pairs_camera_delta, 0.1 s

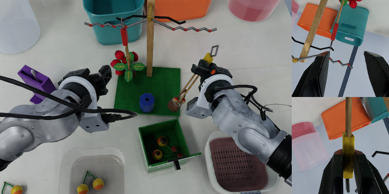R 131 -74 574, -8 -60 80, -93 -25 -28, 12. L -97 -50 510, 16 -47 87, -95 15 26, 45. Camera 682, 0 -45 -89

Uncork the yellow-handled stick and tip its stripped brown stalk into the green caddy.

R: position x=-1 y=+2 z=-2 rotation rx=-7.0 ry=-9.5 rz=+4.3 grip=-12 | L: position x=-2 y=+7 z=-13 rotation rx=-4.3 ry=+2.2 rz=-0.9 grip=+1
